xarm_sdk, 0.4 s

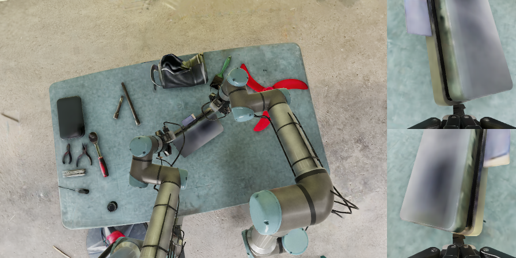R 618 -75 89, -16 22 -96, 81 58 0, 0. L 495 183 87, 7 -25 -96, -96 -27 0, 0. Camera 390 76 1233, 13 -2 -99, -17 -99 0
right.set_servo_cartesian([617.9, -75.2, 88.8, 180.0, -15.6, 125.6])
right.set_gripper_position(3)
left.set_servo_cartesian([495.2, 182.6, 86.7, 179.8, -15.2, -74.1])
left.set_gripper_position(0)

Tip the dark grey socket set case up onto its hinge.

right.set_servo_cartesian([607.5, -75.5, 97.1, 179.9, -16.0, 125.9])
right.set_gripper_position(4)
left.set_servo_cartesian([489.3, 174.5, 98.1, 180.2, -15.8, -74.7])
